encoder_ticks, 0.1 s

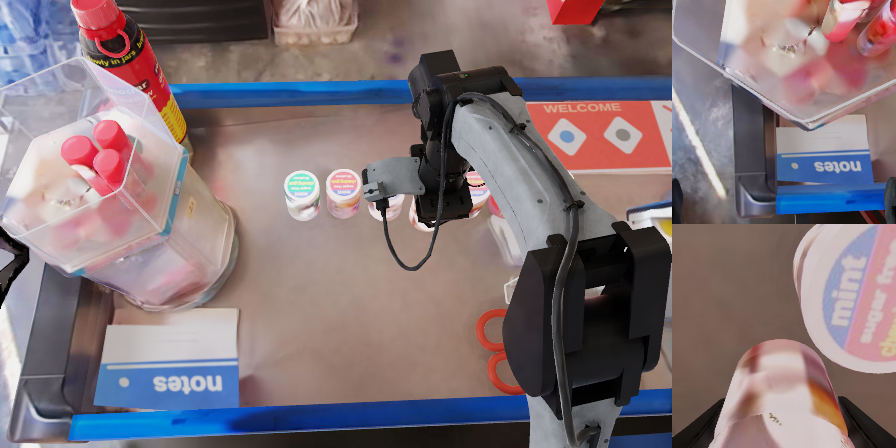R joints 11 132 114 -72 0 -84, 439 -167 60, 0 -1 -100, 100 9 0, 51. L joints 12 77 99 -85 5 11, 272 291 316, 47 0 -88, -1 -100 -1, 98. Camera 118 -27 711, 41 -1 -91, -1 -100 0
2174,3546,3342,1227,2050,1091,51,2181,2920,3176,1084,2108,2177,98

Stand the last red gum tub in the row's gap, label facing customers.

2169,3615,3446,1194,2055,1086,45,2181,2920,3176,1084,2108,2177,98
